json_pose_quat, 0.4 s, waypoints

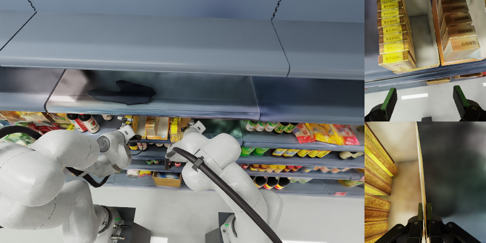R 582 -87 60, 69 -1 -72, 0 -100 2, 3. L 449 271 158, 59 -6 -81, -10 -99 0, 86. Camera -85 -46 1133, 55 2 -83, 5 -100 1
{"right": {"position": [0.582, -0.087, 0.060], "rotation": [0.006, 0.928, 0.004, 0.372], "gripper": 0.003}, "left": {"position": [0.449, 0.271, 0.158], "rotation": [0.017, 0.950, -0.048, 0.310], "gripper": 0.086}}

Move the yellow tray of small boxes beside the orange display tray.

{"right": {"position": [0.591, -0.080, 0.055], "rotation": [-0.005, 0.923, 0.005, 0.384], "gripper": 0.000}, "left": {"position": [0.449, 0.271, 0.157], "rotation": [0.017, 0.950, -0.048, 0.309]}}
